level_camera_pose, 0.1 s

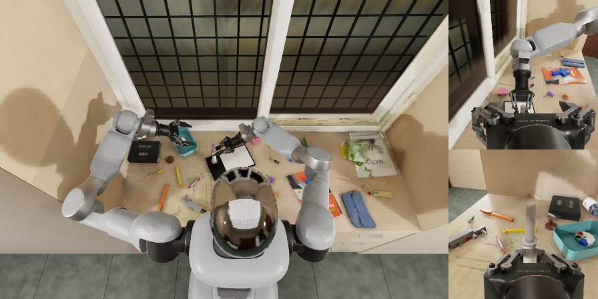R -79 1176 664, -84 50 -22, -26 0 97, 20. L -156 965 642, 85 51 14, 21 -8 -97, 102. Camera 1309, -2 86 50, 100 2 0
R480794416416550478474500597020 L461741410585551514521492403102

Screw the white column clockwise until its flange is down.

R480794416416550478474500597014
